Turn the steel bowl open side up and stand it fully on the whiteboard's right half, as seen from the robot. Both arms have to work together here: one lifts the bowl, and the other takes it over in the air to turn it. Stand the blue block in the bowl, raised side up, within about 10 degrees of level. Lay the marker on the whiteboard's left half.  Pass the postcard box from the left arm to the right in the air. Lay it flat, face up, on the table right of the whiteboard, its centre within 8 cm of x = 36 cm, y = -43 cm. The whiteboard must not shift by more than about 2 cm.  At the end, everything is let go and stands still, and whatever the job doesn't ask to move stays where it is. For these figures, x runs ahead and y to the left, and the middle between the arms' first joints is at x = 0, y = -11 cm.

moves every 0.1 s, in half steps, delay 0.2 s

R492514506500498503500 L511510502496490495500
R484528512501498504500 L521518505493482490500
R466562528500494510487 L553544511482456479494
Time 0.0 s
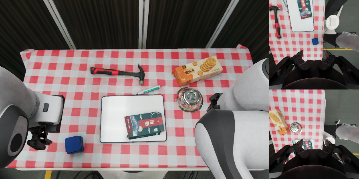C567 R554651281501600498501498400085e553565165 L429653281498600498499498400085e427565166

R447596539499492516487 L577568518472434468494
R428634550497488522476 L593590526464420462490
R418658557494486526487 L602600537459412461495
R414670563493484528476 L608608542456406457491
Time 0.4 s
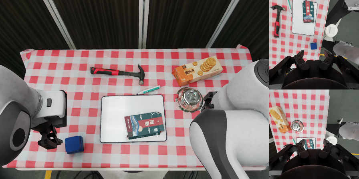C567 R548659286496600501503501400071e554562173 L438658281514599491524488404079e427563172

R417674566493484528487 L612610544454402454495
R421672565493484525478 L616610544454400454490
R426670562494486522489 L617610541453398455495
R442650553496488515488 L613612536453398455490
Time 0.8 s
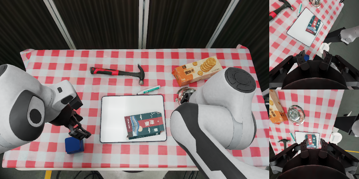C567 R535682295481598499511501401047e554558195 L455672287544589486559460430070e428558190

R453634544497492510500 L611614530453398455495
R470602530496494505500 L599614524455406459491
R480576520 L590614521457416465500
R488542514 L572616517467436475495
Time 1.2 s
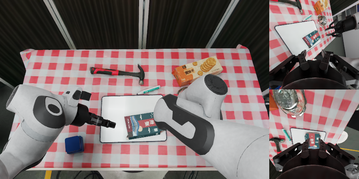C567 R527703300475597497515500401035e549560218 L473686293571570499568431477060e429558209

R493520510 L559618516475454483500
R493508508 L538602514484474492500
R494504505 L525584517493486498500
R494504502 L511558519498494501500
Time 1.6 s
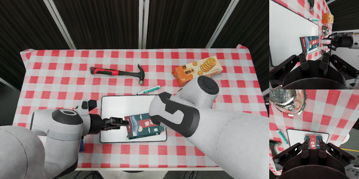C567 R526707301475597495515499401035e547562226 L484700293578561511561421508055e433561225

R494506502 L506536515
R496506501 L504520512
R497506502 L504512509
R498506501 L502512506
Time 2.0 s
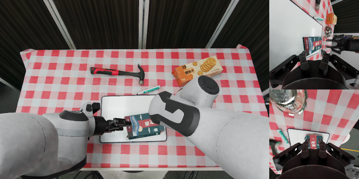C567 R526707302474597496516500401035e547562226 L485706294578561511560421510055e435564233

R500506500 L504512505
R500504500 L502512503
L503512500
L503510500
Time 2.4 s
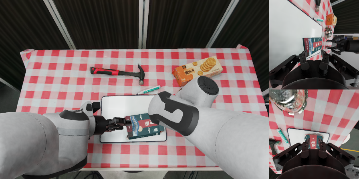C567 R525708302474597496516500401035e547562227 L485706295578562513561421510055e435564233

L501506502
hold
hold
hold
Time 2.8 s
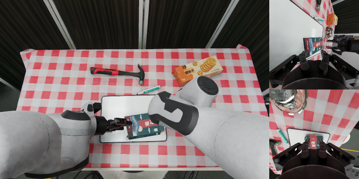C567 R525708302474597496516500401035e547562227 L485708295578562512561421510055e435565234

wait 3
R500506500 L497500500
R500512500 L498502501
R503528500500502500500 L497510502
R504542502 L496516505
R505552504 L496524508499502498500
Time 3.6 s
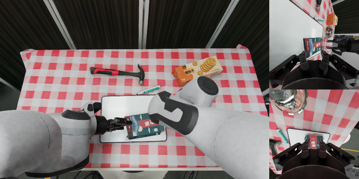C567 R525709302474596496516500401035e546563228 L485708296578562513561421510055e435565235

R508558504499502498500 L495528511
R509554506 L495526511
R510550507 L495520511
R509538509 L494512509
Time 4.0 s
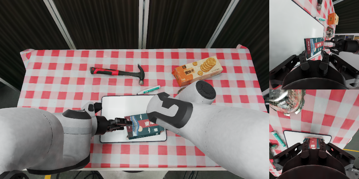C567 R525715301474596496515500401035e545565233 L485710296577562512562422510055e436566237

R506530505 L495506506
R508528504 L495500506
R508528504 L494498505
R508528504 L495498504
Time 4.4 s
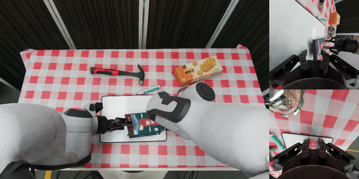C567 R526718302473596497514501401035e544566236 L485713296577563511562422510055e436568239

R508528504 L497498502
R508528504
R508528504
R508528504
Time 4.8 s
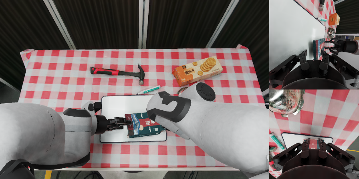C567 R526718302473596497514501401035e544566236 L484712297578562512561422510055e436568240

R508528504
R508528504
R508528504
R508528504
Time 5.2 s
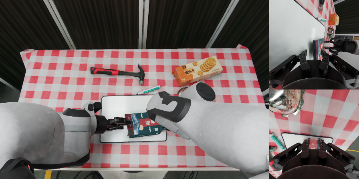C567 R526718302473596497514501401035e544566236 L485712297578561512560421510055e436568240

R508528504
R508528504
R508528504 L507500500
R508528504 L516500501
R508528504 L532500504
R508528504 L548500505
R508528504 L551502505
R507528502 L545504504
R507528502 L528506502
R507528502 L514508502498498507500
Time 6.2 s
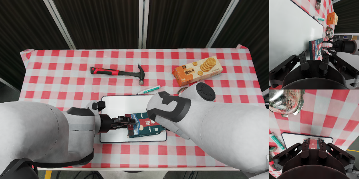C567 R526718302473596497514501401035e544566236 L490711298579560511559420508055e437568241

R507528502 L510498503498496507500
R507528502 L510490503498496507500
R508518504 L513476501498496507489
R508510504 L514466499498496507489
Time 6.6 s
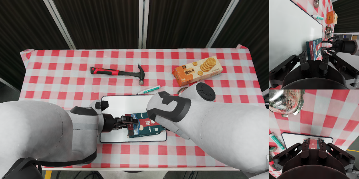C567 R526718302473596497514501401035e544566236 L492712298580559511559420508055e438569241

R516482505 L516452498498496507477
R524452505 L518440497496496505486
R548418507 L521434495496496505474
R566386506 L521434492496498505484
